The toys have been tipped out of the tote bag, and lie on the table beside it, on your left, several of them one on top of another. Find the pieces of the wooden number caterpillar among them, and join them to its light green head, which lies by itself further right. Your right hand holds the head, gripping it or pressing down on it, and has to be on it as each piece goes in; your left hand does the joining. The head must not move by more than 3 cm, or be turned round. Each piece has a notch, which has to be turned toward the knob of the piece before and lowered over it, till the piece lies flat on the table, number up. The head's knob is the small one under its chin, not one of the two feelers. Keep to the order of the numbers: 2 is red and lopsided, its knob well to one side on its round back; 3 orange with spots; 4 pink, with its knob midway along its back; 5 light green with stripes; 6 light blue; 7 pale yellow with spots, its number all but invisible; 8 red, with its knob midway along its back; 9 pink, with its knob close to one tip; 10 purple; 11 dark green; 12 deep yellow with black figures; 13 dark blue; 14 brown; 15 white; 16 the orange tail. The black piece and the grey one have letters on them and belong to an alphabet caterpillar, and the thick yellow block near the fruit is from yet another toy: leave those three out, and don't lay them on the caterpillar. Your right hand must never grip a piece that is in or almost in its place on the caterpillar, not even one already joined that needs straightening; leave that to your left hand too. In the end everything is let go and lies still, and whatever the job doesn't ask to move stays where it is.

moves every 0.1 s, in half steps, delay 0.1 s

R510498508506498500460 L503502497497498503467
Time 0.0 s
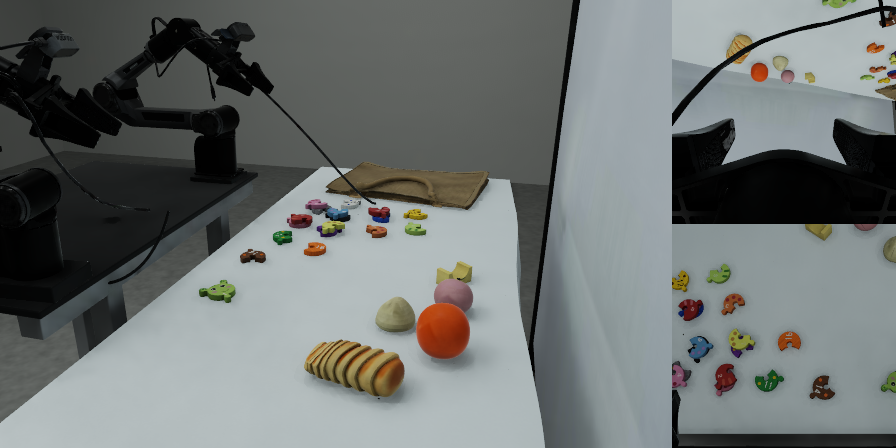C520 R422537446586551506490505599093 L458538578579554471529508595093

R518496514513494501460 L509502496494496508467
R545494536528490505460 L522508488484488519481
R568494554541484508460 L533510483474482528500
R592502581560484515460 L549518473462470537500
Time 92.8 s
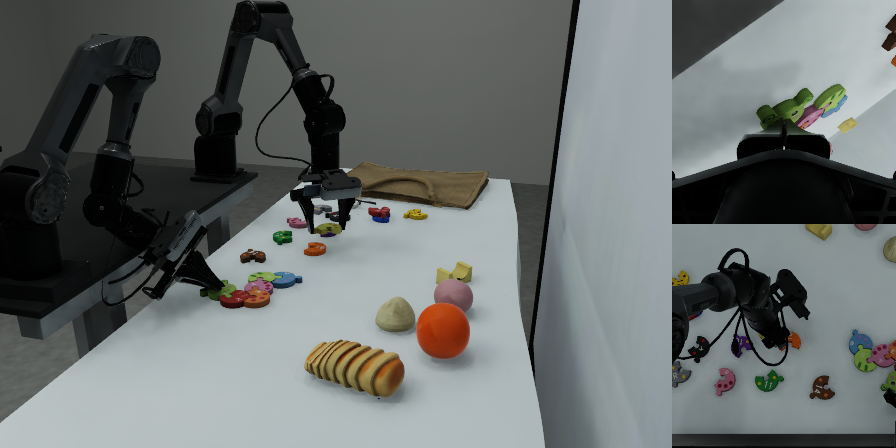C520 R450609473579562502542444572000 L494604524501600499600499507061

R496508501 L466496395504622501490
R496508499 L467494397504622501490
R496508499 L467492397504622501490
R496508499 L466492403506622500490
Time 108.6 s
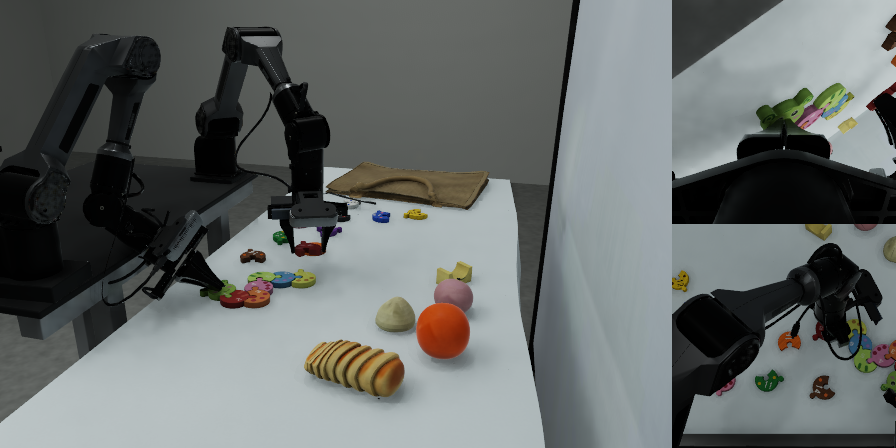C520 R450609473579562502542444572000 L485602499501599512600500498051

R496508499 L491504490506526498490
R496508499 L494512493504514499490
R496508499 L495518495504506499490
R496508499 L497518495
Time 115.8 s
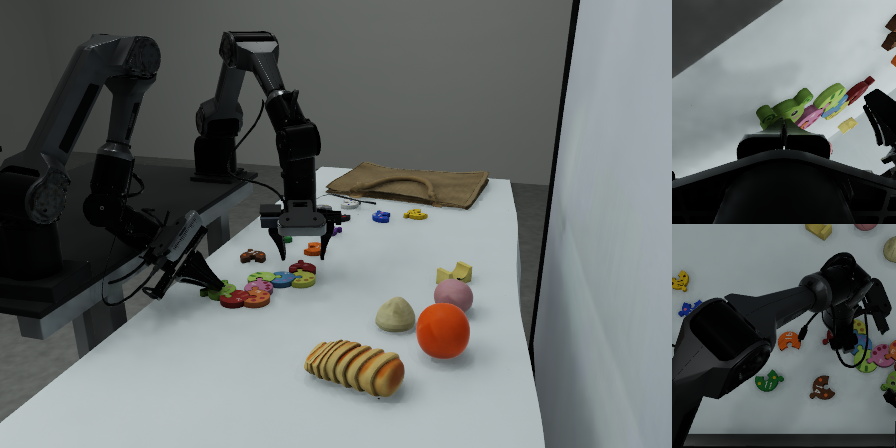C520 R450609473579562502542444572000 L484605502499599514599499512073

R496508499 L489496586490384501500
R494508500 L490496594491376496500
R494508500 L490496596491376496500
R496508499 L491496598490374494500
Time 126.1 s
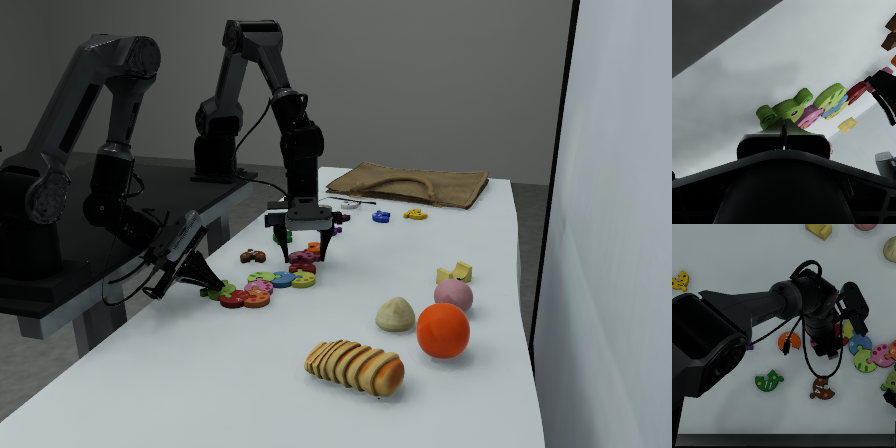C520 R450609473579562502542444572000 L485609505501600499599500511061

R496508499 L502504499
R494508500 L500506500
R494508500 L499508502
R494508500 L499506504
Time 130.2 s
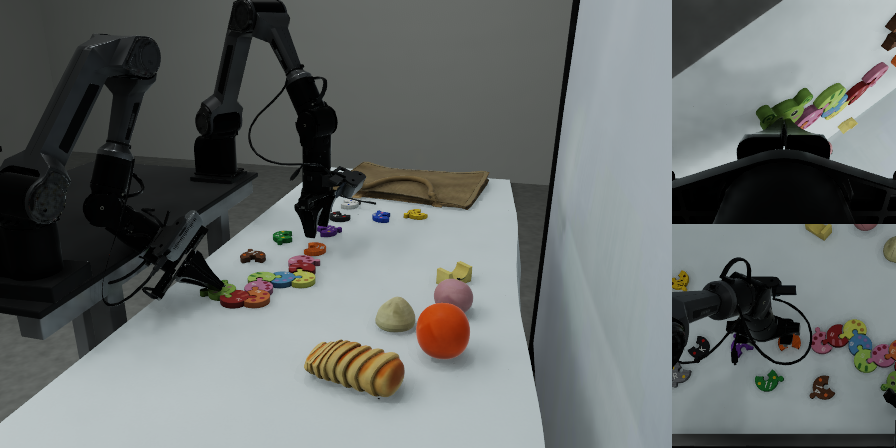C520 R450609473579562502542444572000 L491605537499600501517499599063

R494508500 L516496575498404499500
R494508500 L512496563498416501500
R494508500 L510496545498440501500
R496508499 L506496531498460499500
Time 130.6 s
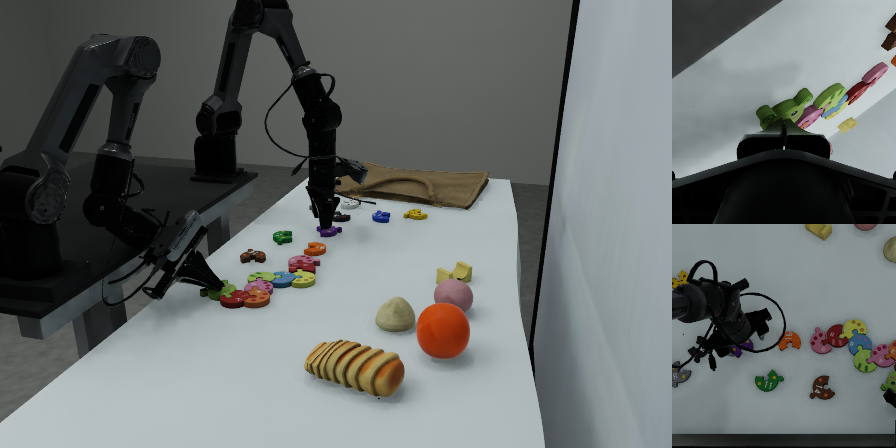C520 R450609473579562502542444572000 L493604548499600501468499595063

R496508499 L505504517499478498500
R494508500 L507514511500490500500
R494508500 L506516509
R494508500 L506516507
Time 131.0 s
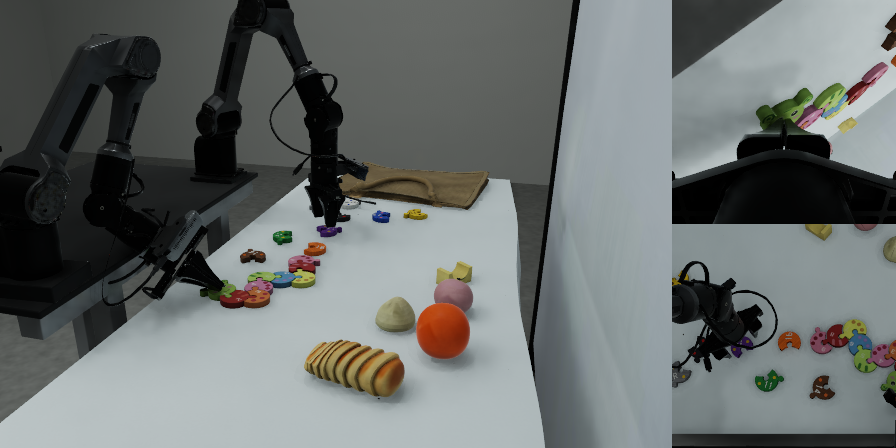C520 R450609473579562502542444572000 L493606549500600501460499592063

R494508500 L505510505
R494508500 L505504503
R494508500 L505502503
R494508500 L505502503
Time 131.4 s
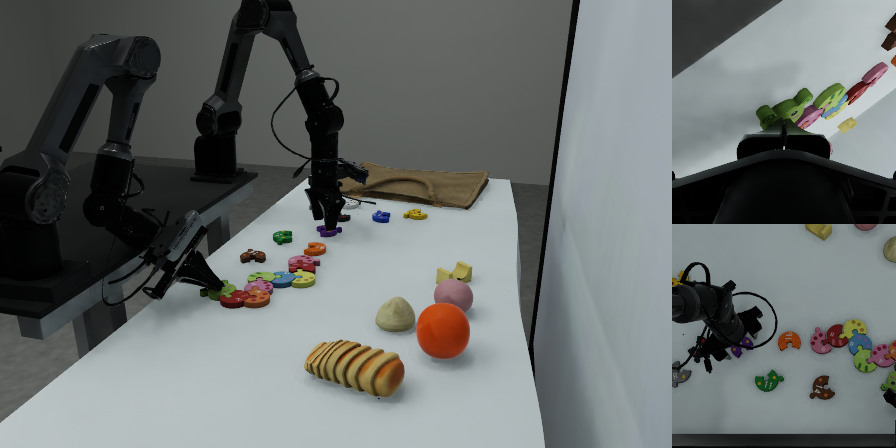C520 R450609473579562502542444572000 L494607549499600501460499591063

R494508500 L505500503
R494508500 L505500503
R494508500
R494508500
R494508500
R494508500
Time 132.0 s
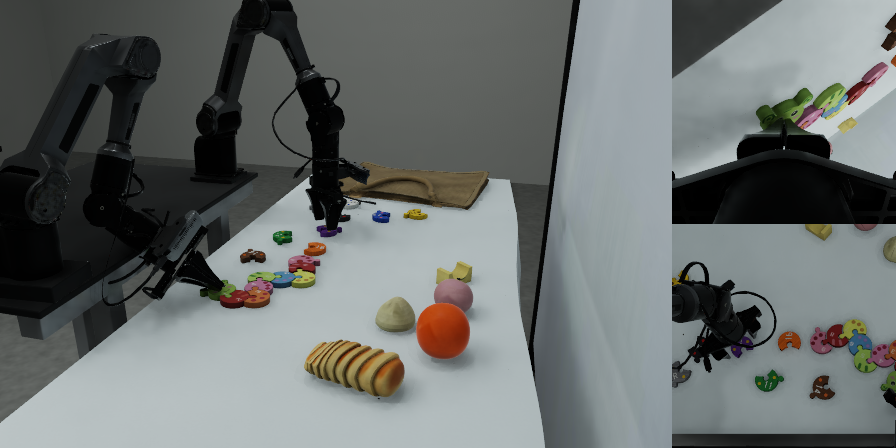C520 R450609473579562502542444572000 L494607550499600501460499591063

R494508500
R494508500
R494508500
R496508499 L502508499
R496508499 L502516499
R494508500 L502522499
R494508500 L502524499
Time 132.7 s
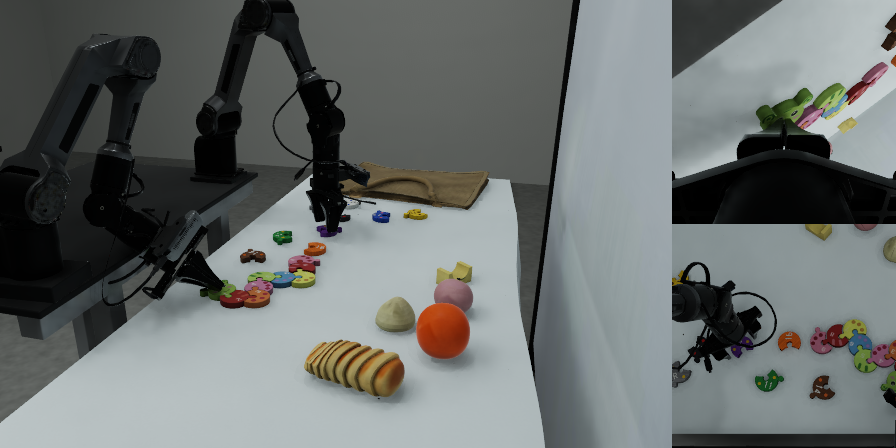C520 R450609473579562502542444572000 L494609550499600501460499591063

R494508500 L502518499
R494508500 L502512499
R494508500 L500506500499500498460
R494508500 L500504500499500498460
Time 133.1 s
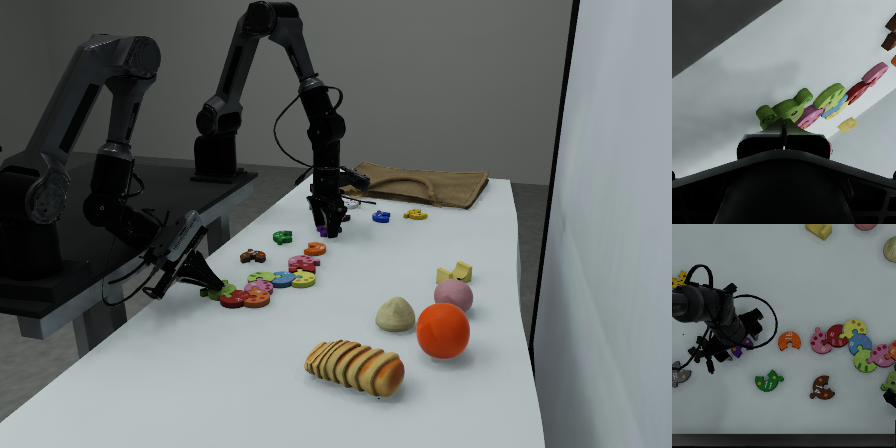C520 R450609473579562502542444572000 L495611550499600501460499591049

R494508500 L500502500500500500460
R494508500 L496502501500500500460
R494508500 L496502501500500500460
R494508500 L494484502
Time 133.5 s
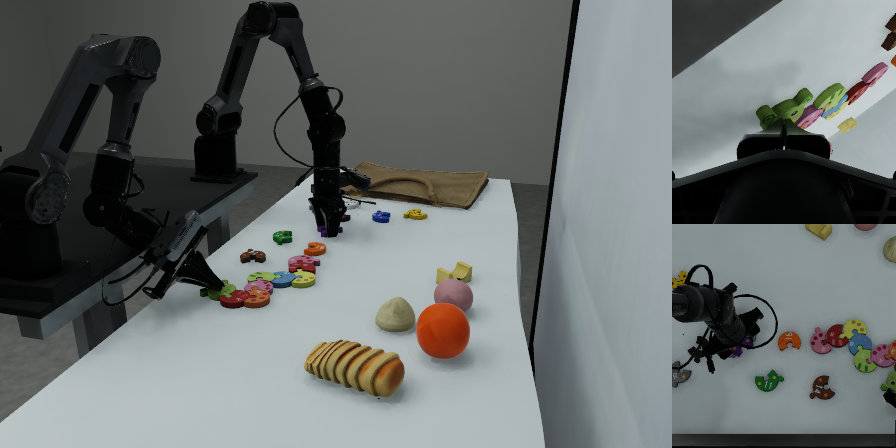C520 R450609473579562502542444572000 L495611549501600500460500591049

R494508500 L495466503
R494508500 L494454491501502502490
R494508500 L489450482
R496508499 L488464454501510504490
R494508500 L491474426501516502490
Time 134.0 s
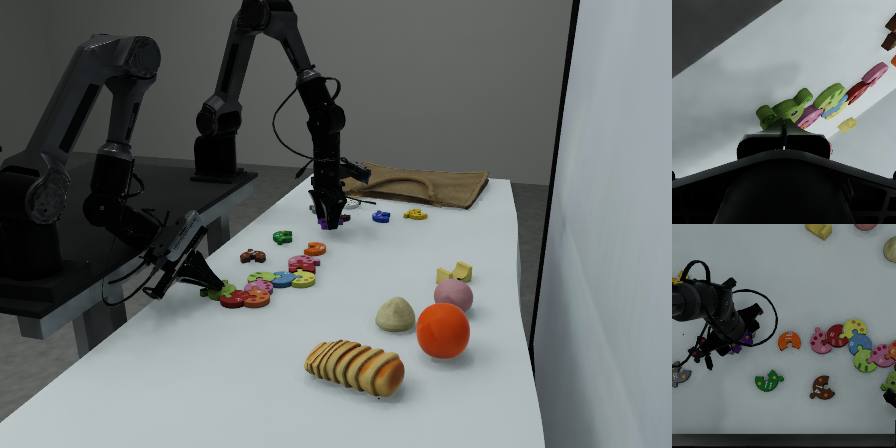C520 R450609473579562502542444572000 L495605547500600500462500593049

R494508500 L490482391501520502490
R494508500 L487490371501520504490
R494508500 L484494368501520504490
R494508500 L483494372501520504490
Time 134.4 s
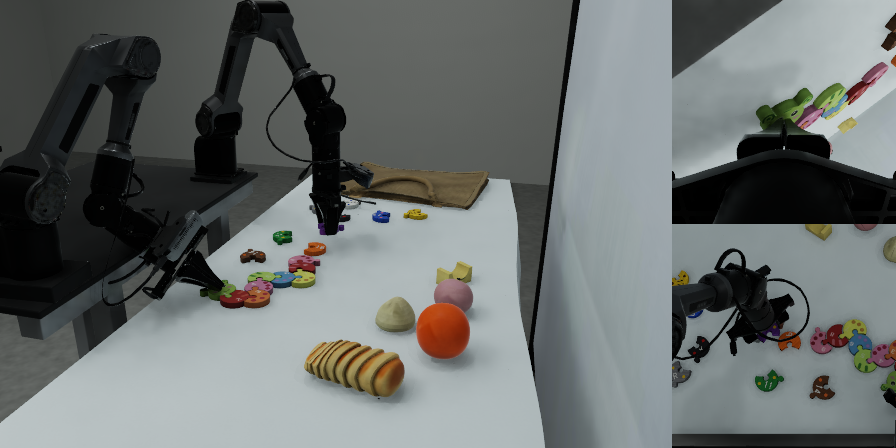C520 R450609473579562502542444572000 L495604524502600499477501597049

R494508500 L483494395503518503490
R494508500 L483494413503514503490
R494508500 L485500444503510503490
R494508500 L488506464503506503490
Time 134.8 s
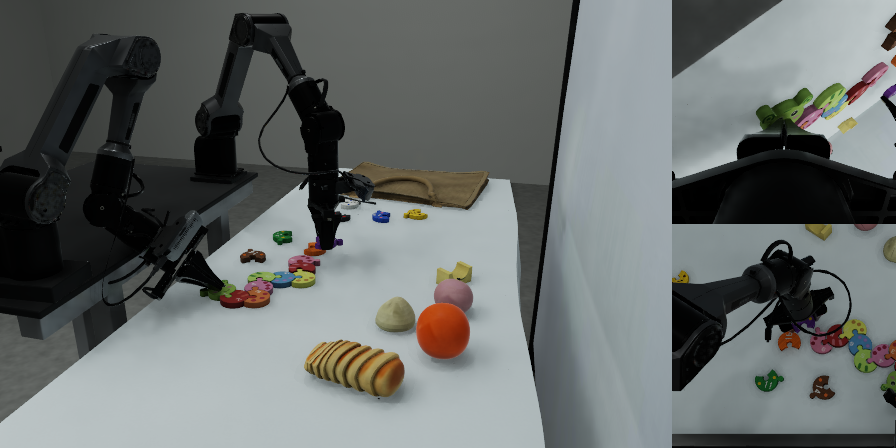C520 R450609473579562502542444572000 L494604511501600499485501599049

R494508500 L491512480
R494508500 L490516486
R494508500 L491514490
R494508500 L491510490
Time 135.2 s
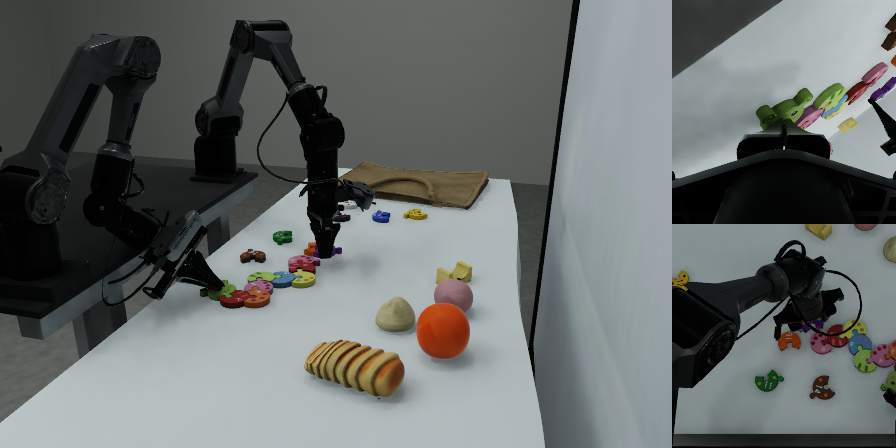C520 R450609473579562502542444572000 L494607508500600501487499599049

R496508499 L494504491
R494508500 L496498491
R494508500 L496496493
R494508500 L494494493
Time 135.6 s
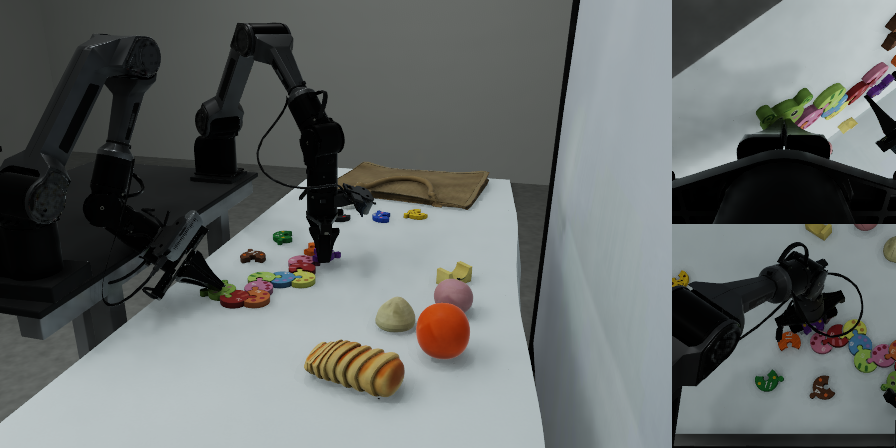C520 R450609473579562502542444572000 L494608508500600501487499599049

R494508500 L494494493
R494508500 L494496493
R494508500 L497496495
R494508500 L497496497
R494508500
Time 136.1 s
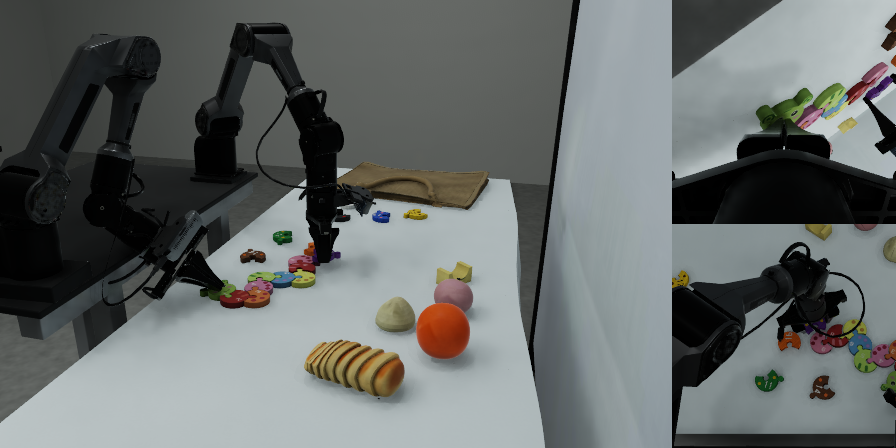C520 R450609473579562502542444572000 L493608507500600500487500599049

R494508500
R494508500
R494508500
R494508500
R494508500
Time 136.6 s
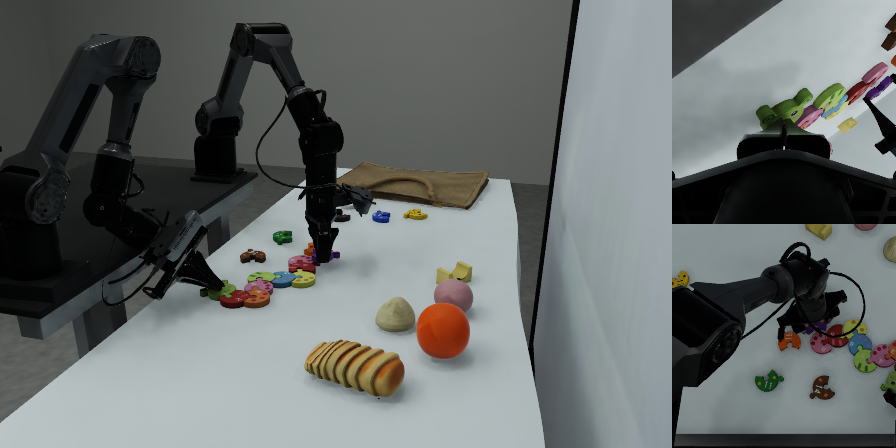C520 R450609473579562502542444572000 L493608507500600501486499599049

R494508500 L498500499
R496508499 L497500497
R494508500 L497502497
R494508500 L499504496
R494508500 L499506498
R494508500 L500508500
R494508500 L500512500
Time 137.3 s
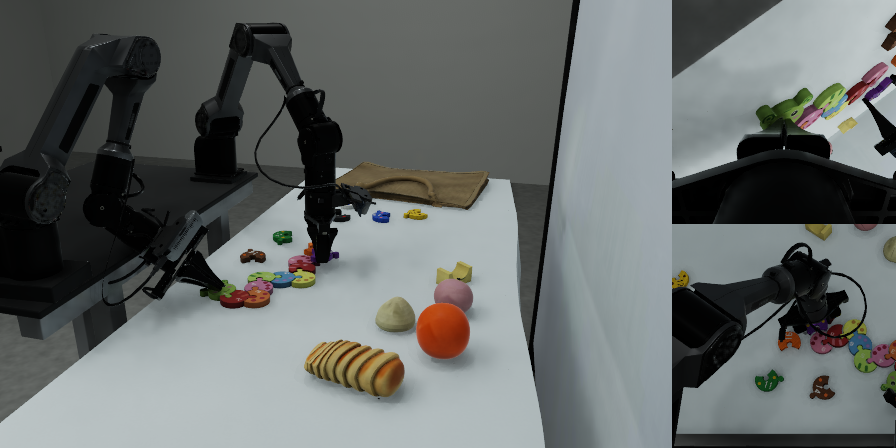C520 R450609473579562502542444572000 L493608507500600501486499599049

R494508500 L500512500
R494508500 L500512500
R494508500 L502510499
R494508500 L501512498
R494508500 L503512497
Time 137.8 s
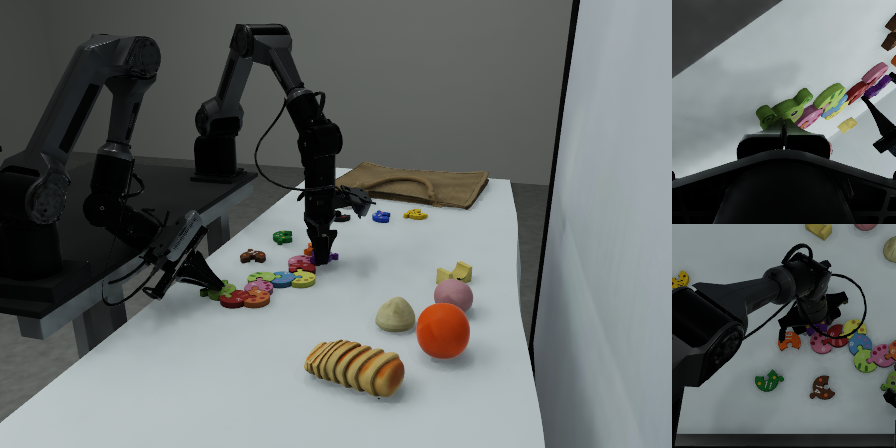C520 R450609473579562502542444572000 L492608507499600501486499599049

R494508500 L503510497
R494508500 L502510499
R496508499 L500510500
R494508500 L500510500
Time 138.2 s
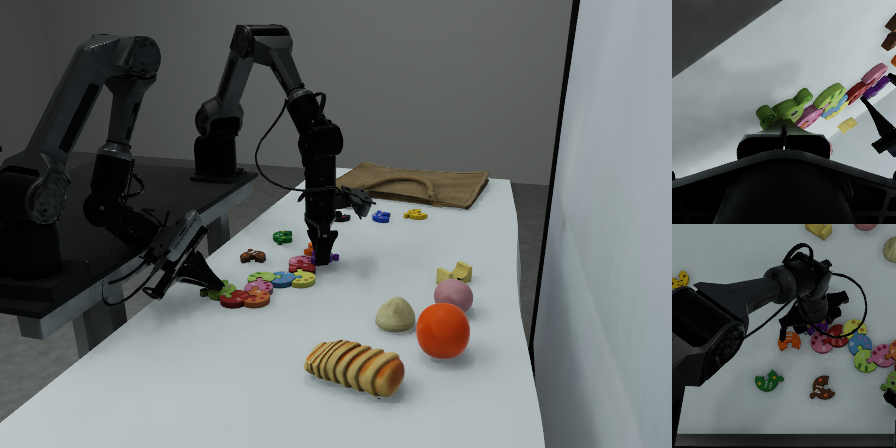C520 R450609473579562502542444572000 L493609506500600501486499599049

R494508500 L500510500
R494508500 L500508500
R494508500
R494508500
R494508500
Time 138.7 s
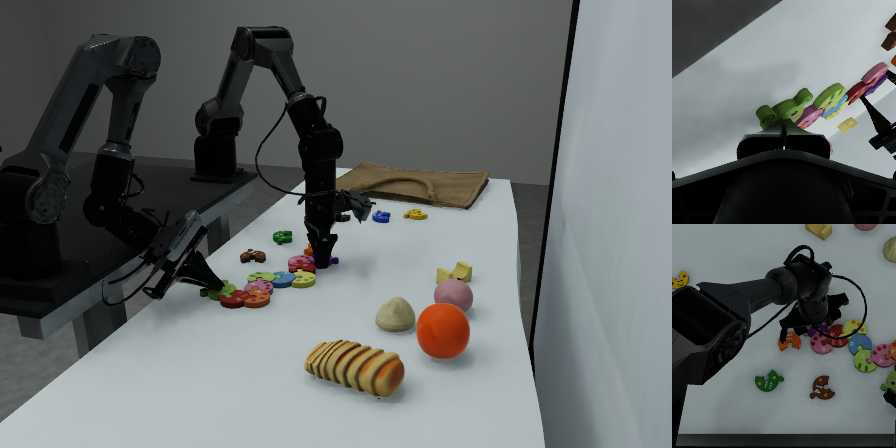C520 R450609473579562502542444572000 L493610507499600501486498599049

R494508500
R494508500
R494508500
R494508500
R494508500 L500500500
R494508500 L500502500
R494508500 L500504500
R496508499 L501504502
R494508500 L499504502500500500514
R494508500 L499504502500500500508
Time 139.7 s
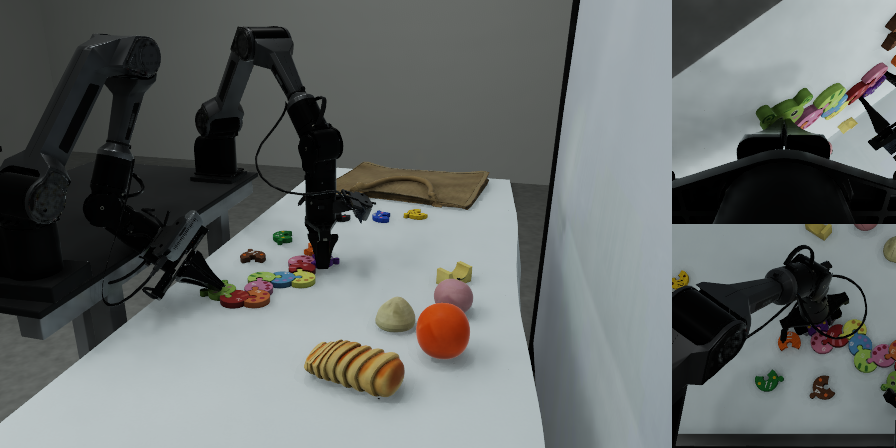C520 R450609473579562502542444572000 L493610506500600501486499599050

R494508500 L499504504500500500505
R494508500 L497504505
R494508500 L497504505
R494508500
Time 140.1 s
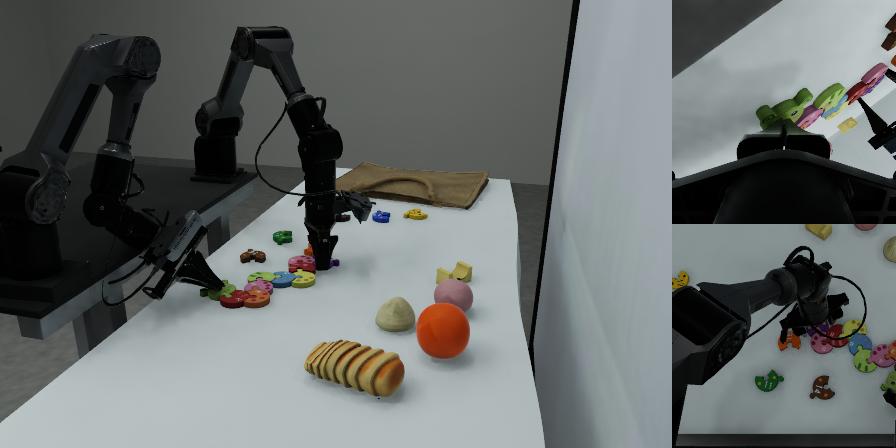C520 R450609473579562502542444572000 L493611507500600501486499599056

R494508500
R494508500 L500484500
R494508500 L500468500
R494508500 L495458512501502504500
R494508500 L488458524502502506500
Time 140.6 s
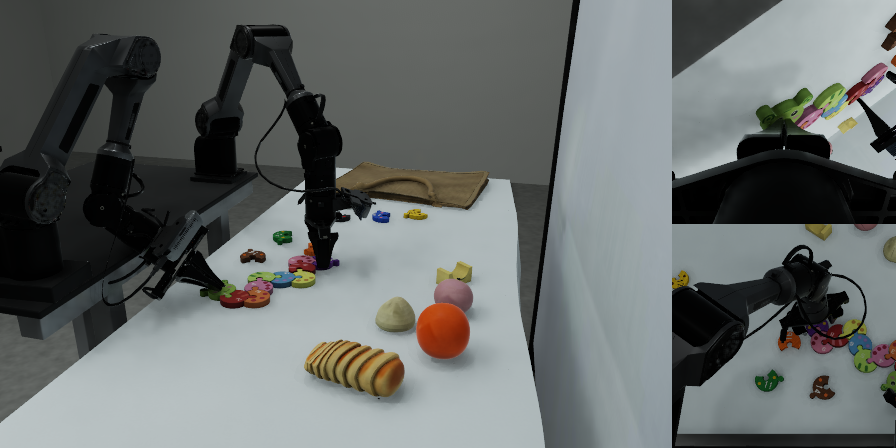C520 R450609473579562502542444572000 L493607506501600499486501599056

R494508500 L469474547503504512516
R494508500 L457490565502508516516
R494508500 L439500591501508520508
R494508500 L429504606498510523500
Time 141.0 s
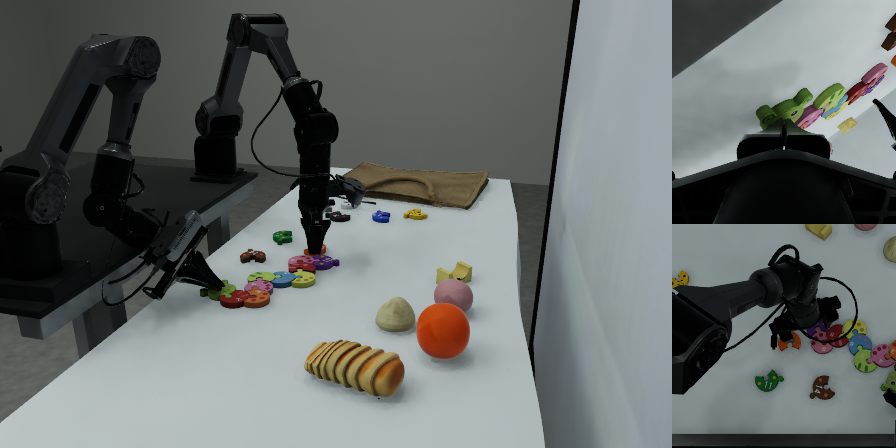C520 R450609473579562502542444572000 L486604516493600501489498599072

R494508500 L426504604496510524500
R494508500 L431502599495510522500
R494508500 L443500581496510518500
R494508500 L451500567496508516500
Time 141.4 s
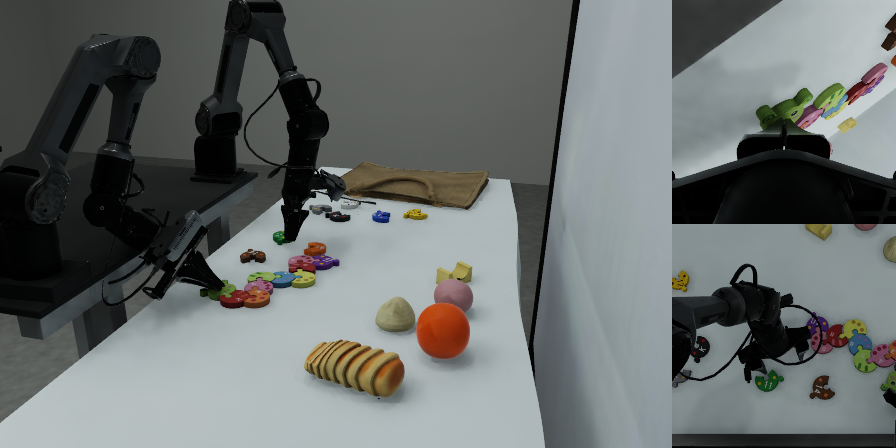C520 R450609473579562502542444572000 L474604533479598500493498600072

R494508500 L468498544497506511500
R494508500 L479498530498504507500
R494508500 L493506514
R494508500 L503516505
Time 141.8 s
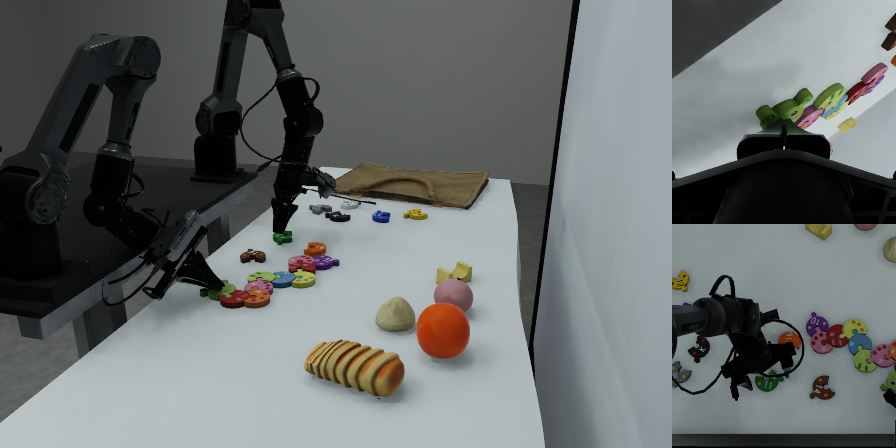C520 R450609473579562502542444572000 L469604539475597500496499600072

R494508500 L506518500
R496508499 L504520501
R496508499 L504514501
R494508500 L502508499
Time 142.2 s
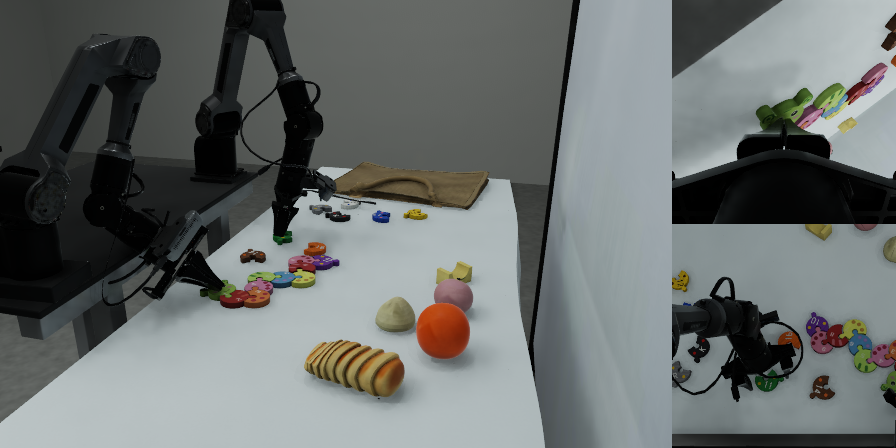C520 R450609473579562502542444572000 L470606539476597499496500600072

R494508500 L502506499
R494508500 L502504499
R494508500 L502504499
R494508500 L502504499
R494508500 L502504499
R494508500 L504502499
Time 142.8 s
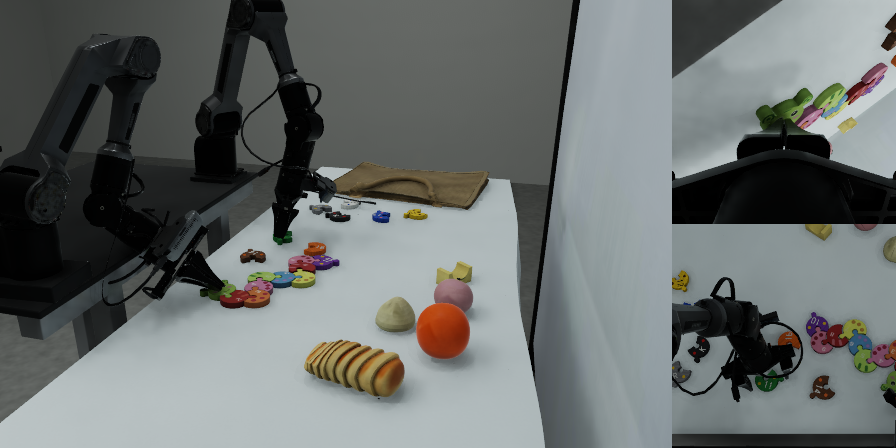C520 R450609473579562502542444572000 L470607539475597499496500600072

R494508500
R494508500
R494508500
R494508500
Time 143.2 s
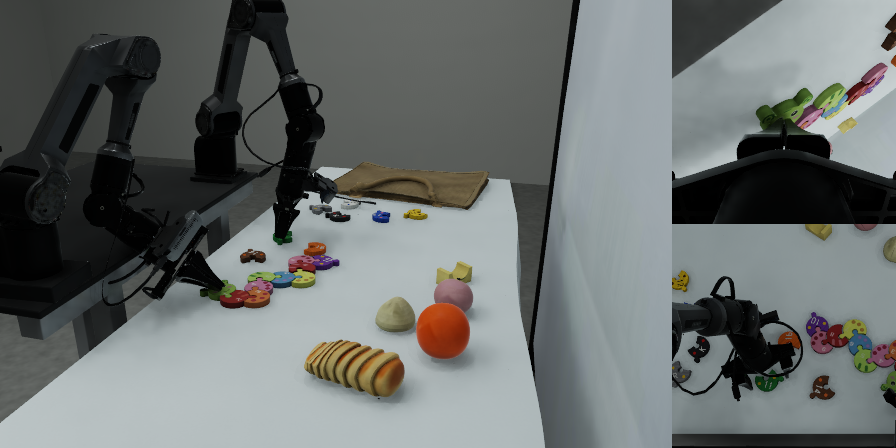C520 R450609473579562502542444572000 L470607539475597499496500600072

R494508500
R494508500 L500508500
R494508500 L501516498
R496508499 L501522498
R494508500 L503524497
R494508500 L503518497
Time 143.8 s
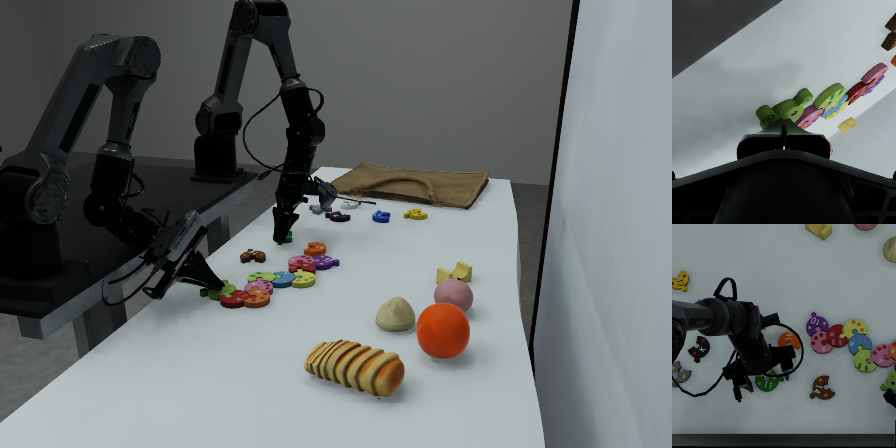C520 R450609473579562502542444572000 L470610539474597500496499600072

R494508500 L503512497
R494508500 L503506497500500500460
R494508500 L502504499500500500460
R494508500 L502502499500500500460
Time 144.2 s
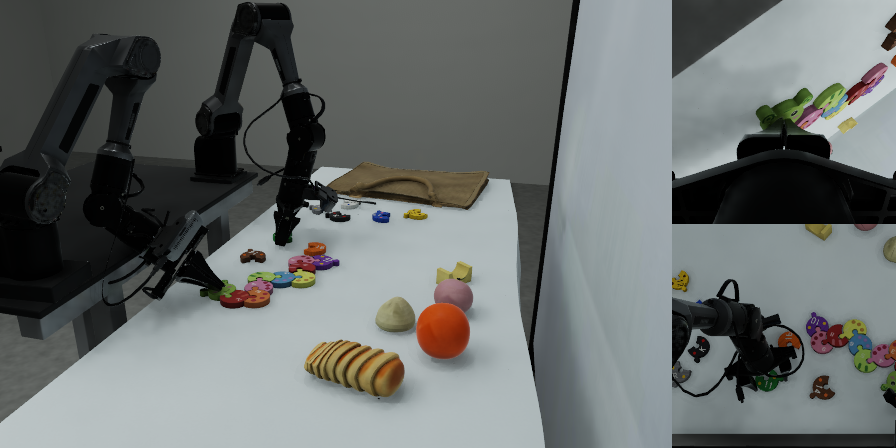C520 R450609473579562502542444572000 L470611539474597500496500600060

R494508500 L502500499500500500460
R494508500 L502502499500500500460
R494508500 L500484500
R494508500 L499466502
R494508500 L499454498500512500490
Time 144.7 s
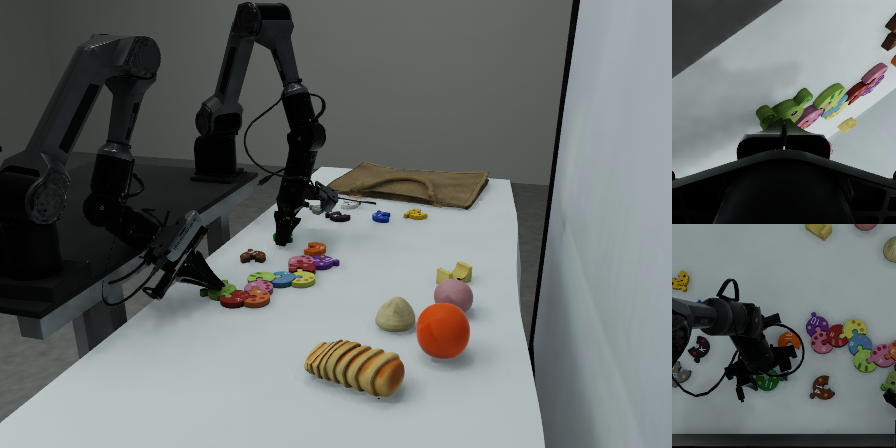C520 R450609473579562502542444572000 L471610539474597499496500600060

R494508500 L503448495502526499490
R494508500 L513462488502556499490
R494508500 L522474480502582499490
R494508500 L531484469502608499490
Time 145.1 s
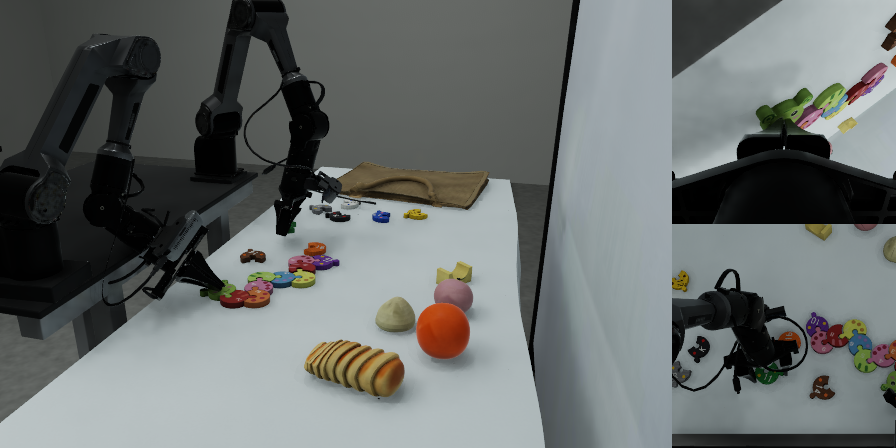C520 R450609473579562502542444572000 L474604536476597504519501598060

R494508500 L536492464506624498490
R494508500 L539494461506632498490
R494508500 L543494460506634500490
R494508500 L545494459506634500490
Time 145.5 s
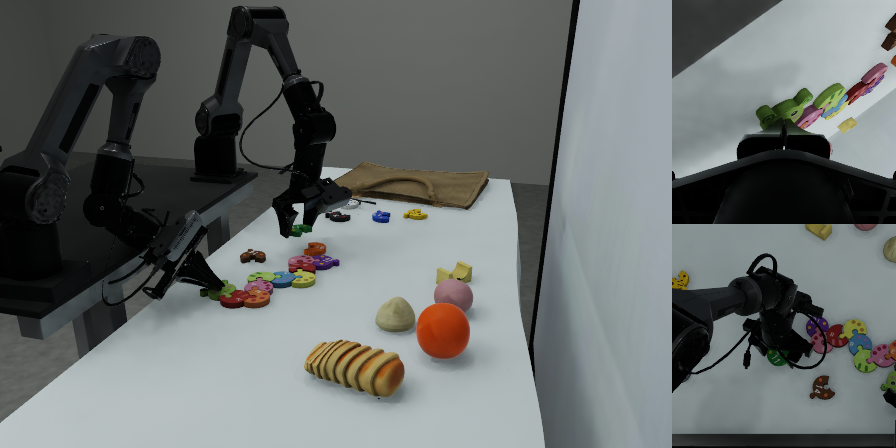C520 R450609473579562502542444572000 L482604527487597520584500555060

R494508500 L547492459508634498490
R494508500 L548492456508634498490
R494508500 L548492454505634497490
R494508500 L549492452505634497490
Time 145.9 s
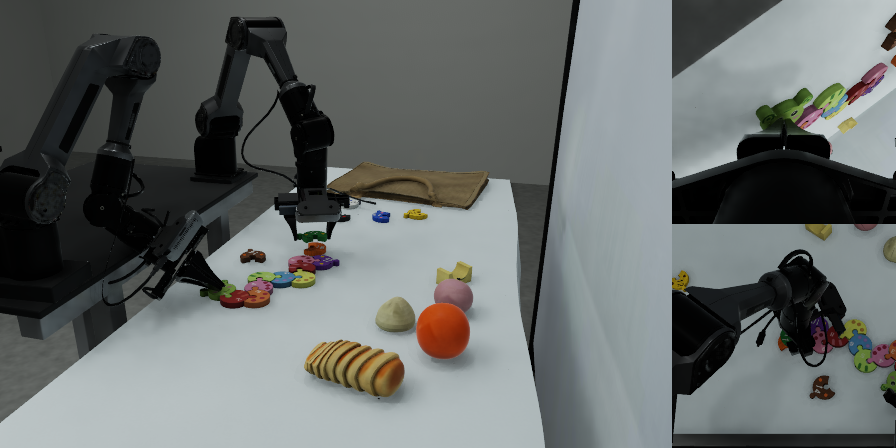C520 R450609473579562502542444572000 L490604520502597524600500492060

R494508500 L553494449503636495490
R494508500 L552494445503634495490
R494508500 L550494446501634496490
R494508500 L540494454501616496490
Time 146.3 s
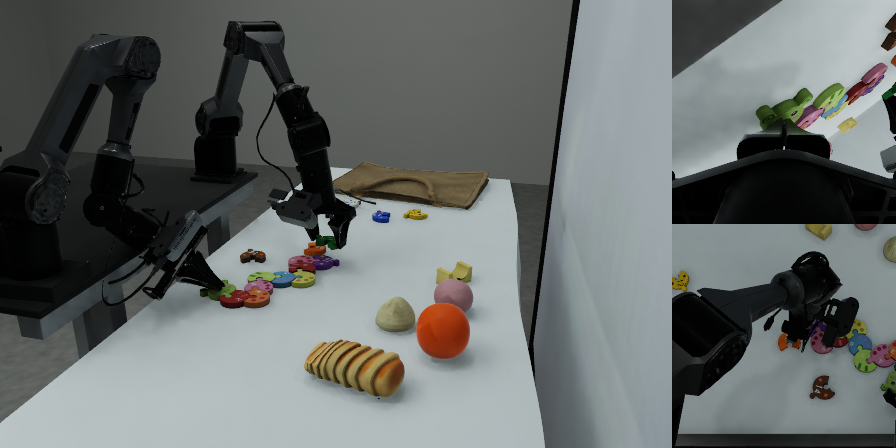C520 R450609473579562502542444572000 L498604512518597517568500427060

R494508500 L533494462501602496490
R494508500 L526494474501572496490
R494508500 L519496485501550496490
R494508500 L511496493501526496490
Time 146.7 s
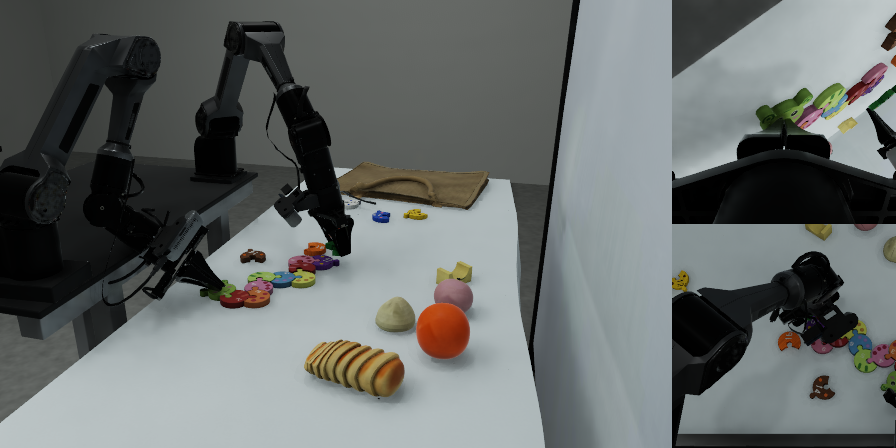C520 R450609473579562502542444572000 L501604507524597507527500404060

R494508500 L506496498499512498490
R494508500 L502496501
R494508500 L501496502
R494508500 L499496502
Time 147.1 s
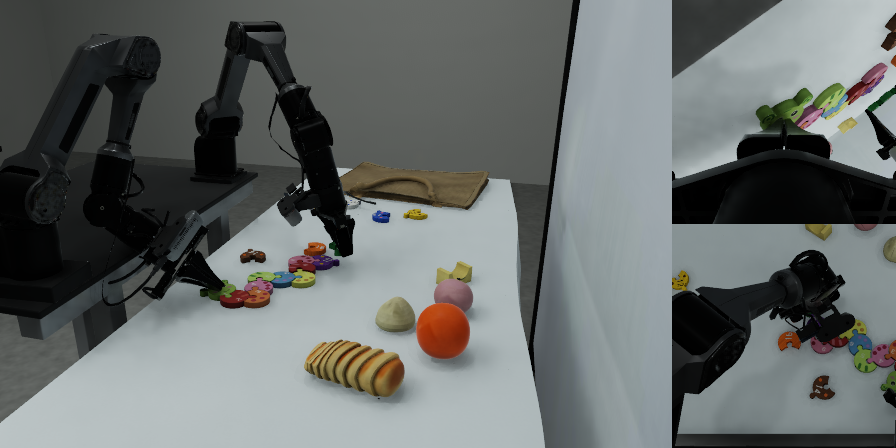C520 R450609473579562502542444572000 L502604506525597506523500403060

R494508500 L501496502
R494508500 L501496502
R494508500 L499496502
R494508500
R494508500
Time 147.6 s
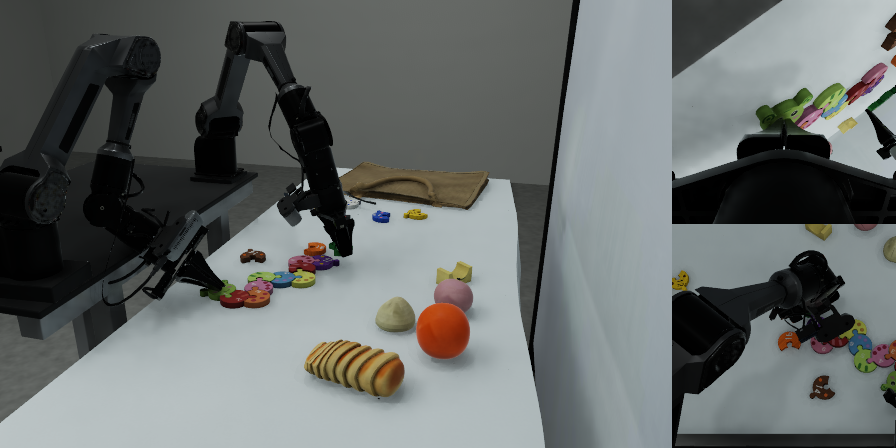C520 R450609473579562502542444572000 L502604507524597506523500403060

R494508500
R494508500
R494508500
R494508500
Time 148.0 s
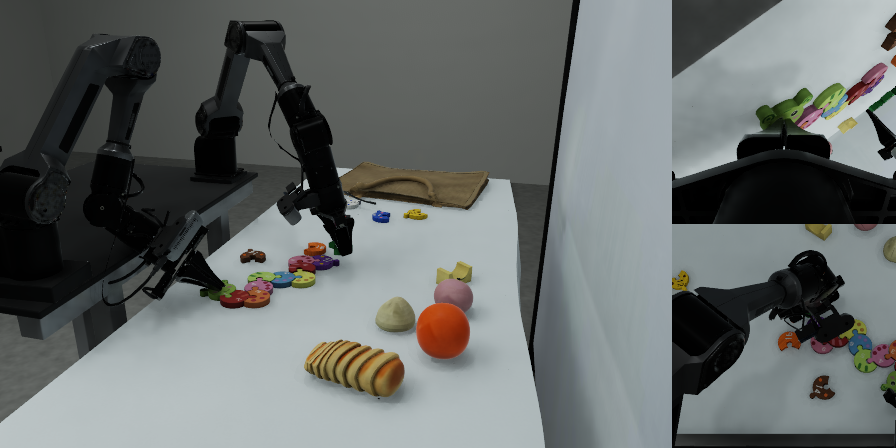C520 R450609473579562502542444572000 L502603507525597505522500403060

R494508500
R494508500 L498500501500508500490
R494508500 L496500499499518498490
R494508500 L489502499501534498490
R494508500 L485502500501546498490
R494508500 L485502500502542499490
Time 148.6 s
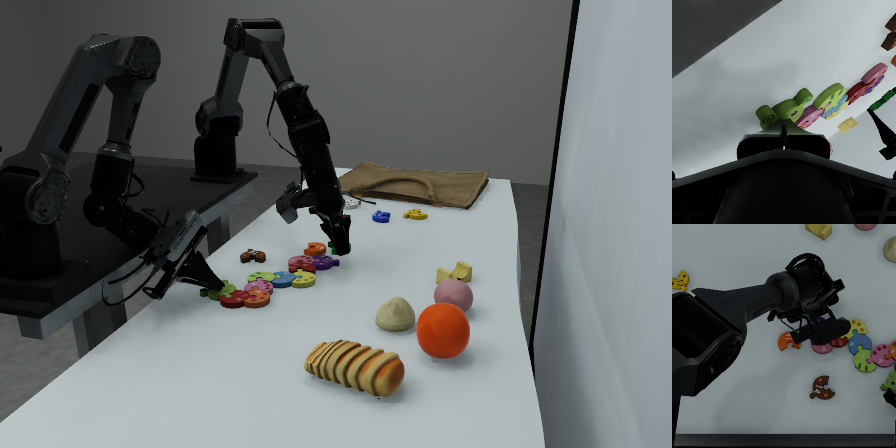C520 R450609473579562502542444572000 L501603507526597502508500400060

R494508500 L489502497500534500490
R494508500 L495500497500520500490
R494508500 L499500496500508500490
R494508500 L503506497
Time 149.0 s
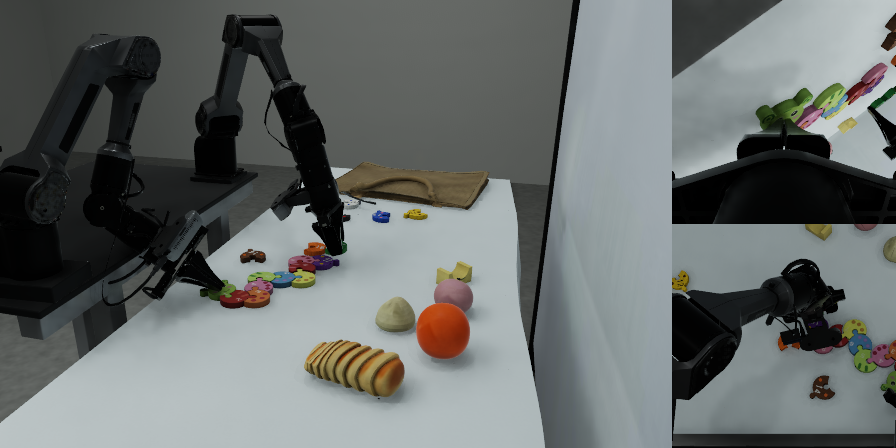C520 R450609473579562502542444572000 L500603507526597498493500400060

R494508500 L506512498
R494508500 L508516498
R494508500 L507522496
R494508500 L507522496
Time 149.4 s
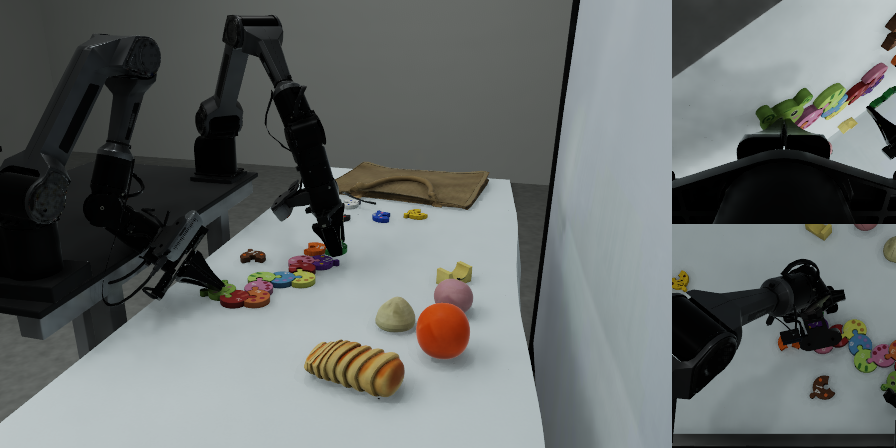C520 R450609473579562502542444572000 L500605507525597498493500400060

R494508500 L507520494
R494508500 L507512494
R494508500 L505508495
R494508500 L505506495
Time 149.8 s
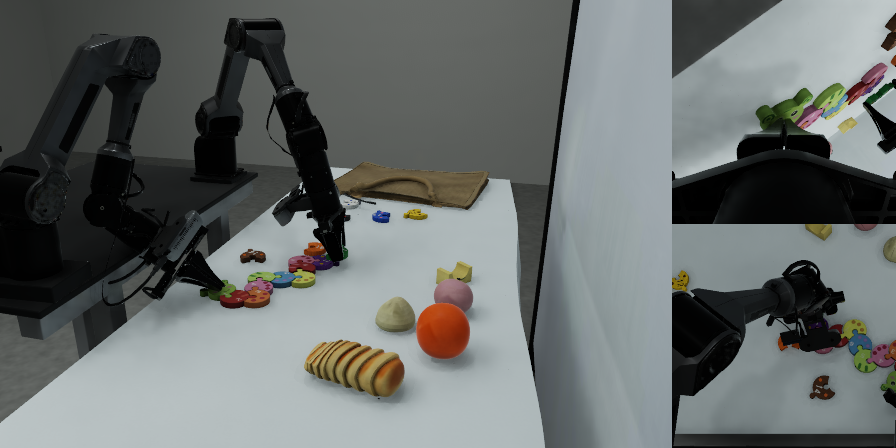C520 R450609473579561502542444572000 L501607507525597498492500400060

R494508500 L505506495
R494508500 L503506495
R494508500 L503506495
R494508500 L503504497
R494508500 L501502498
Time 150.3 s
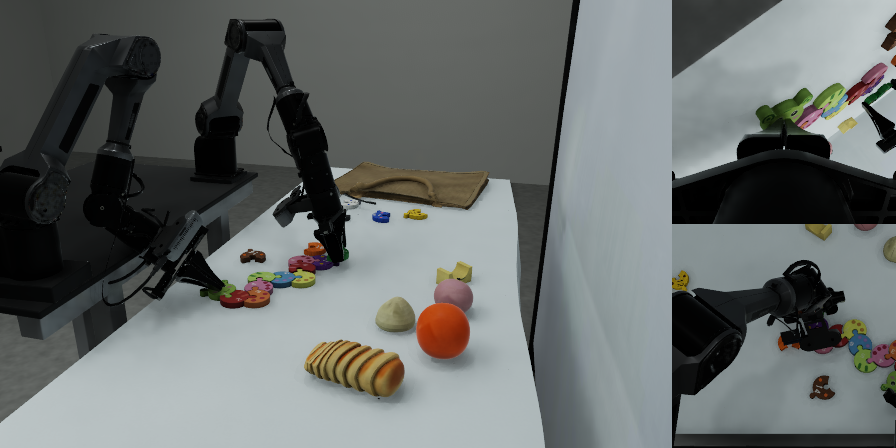C520 R450609473579561502542444572000 L501607507525597498492500400060

R494508500
R494508500
R494508500
R494508500
R494508500
R494508500 L502500501
R494508500 L505500503
R494508500 L504504501
R494508500 L502508501
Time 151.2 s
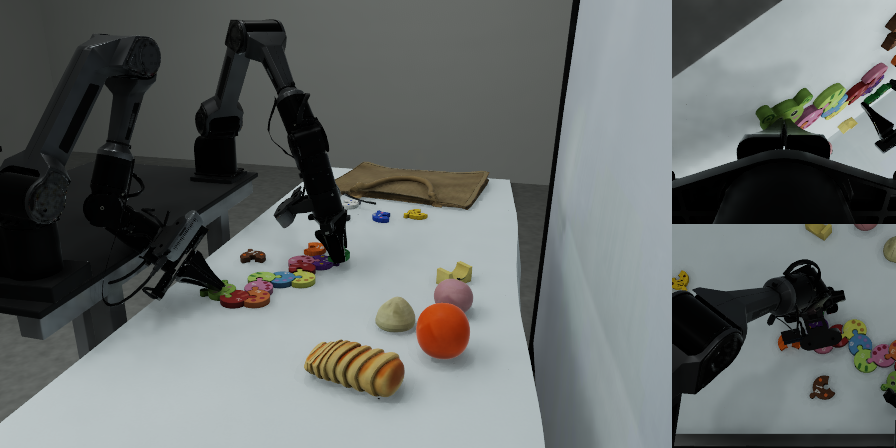C520 R450609473579561502542444572000 L502608507526597498493500400060

R494508500 L500508500
R494508500 L500508500
R494508500 L500506500
R494508500 L500506500
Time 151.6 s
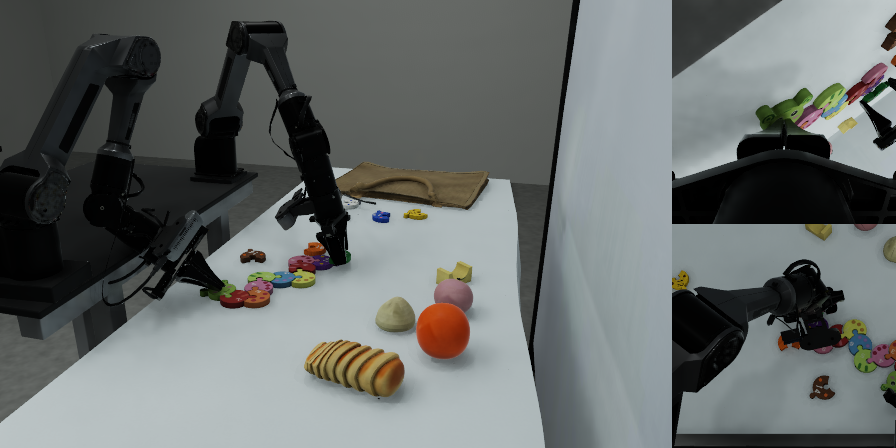C520 R450609473579561502542444572000 L502608507526597498493500400060

R494508500 L500506500
R494508500 L502508499
R494508500 L502508499
R494508500 L502508499
